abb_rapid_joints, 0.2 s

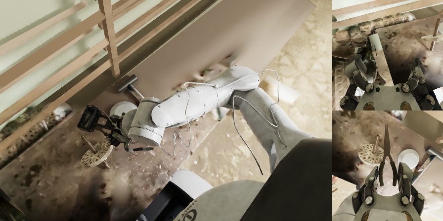R joints -20 -57 21 -114 -35 46 82, 422 -39 167, 42 23 -88, 47 -89 -1, 53. L joints 109 -80 -122 -134 51 -29 -60, 363 337 165, 81 -23 -54, -27 -96 1, 120. Camera 244 33 856, 14 -34 -93, -72 -67 14
T_ROB_R: MoveAbsJ [-19.7,-56.7,20.9,-114.2,-35.0,45.6,82.4], vmax, fine, tool0;
T_ROB_R: g_MoveTo 53.4;
T_ROB_L: MoveAbsJ [108.6,-80.5,-121.7,-134.0,50.7,-28.9,-59.9], vmax, fine, tool0;
T_ROB_L: g_MoveTo 120.2;

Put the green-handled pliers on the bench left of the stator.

T_ROB_R: MoveAbsJ [-17.6,-62.8,18.5,-110.2,-35.6,45.7,82.2], vmax, fine, tool0;
T_ROB_R: g_MoveTo 12.7;
